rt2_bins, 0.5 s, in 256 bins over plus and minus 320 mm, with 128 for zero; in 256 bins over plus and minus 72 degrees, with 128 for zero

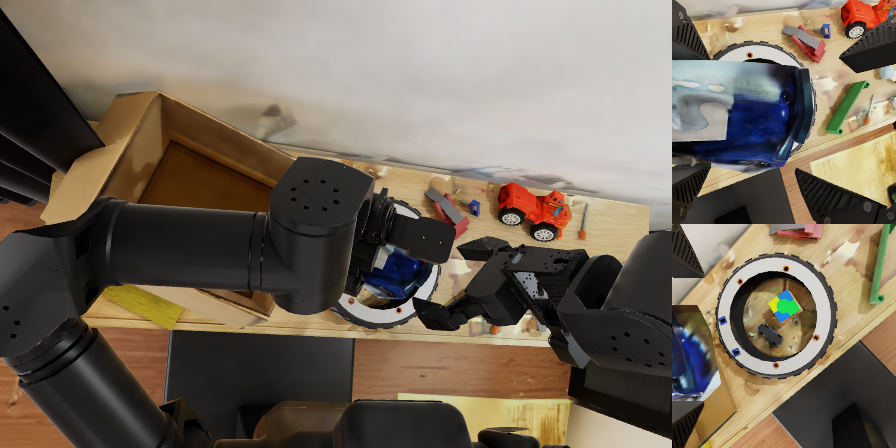R 277 -125 345, 6 16 -99, -75 66 6, 106. L 308 -22 313, -10 -39 -92, -96 26 -1, 89. Camera 277 230 1019, 9 -27 -96, 8 -96 28

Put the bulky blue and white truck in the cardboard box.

0 129 125 123 130 137 94 4 136 171 146 157 125 162 141
